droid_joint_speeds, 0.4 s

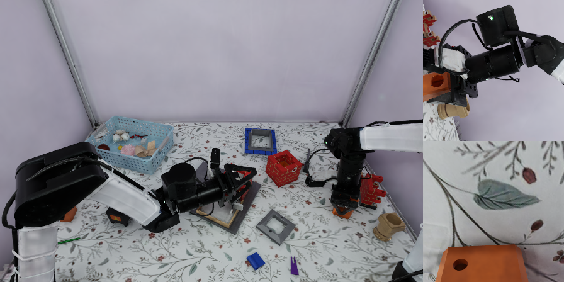R joints 9 104 65 -55 9 -55, 292 -380 42, -5 -16 -99, 90 -44 3, 85. L joints -59 114 51 65 10 -76, 247 -70 191, 36 -93 3, -25 -6 97, 72. Camera -184 17 678, 77 1 -64, 1 -100 -1

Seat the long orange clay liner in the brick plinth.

[-0.01, 0.01, 0.02, 0.00, -0.01, -0.01, 0.09, 0.00, 0.00, 0.00, 0.00, 0.00, 0.00, 0.22]
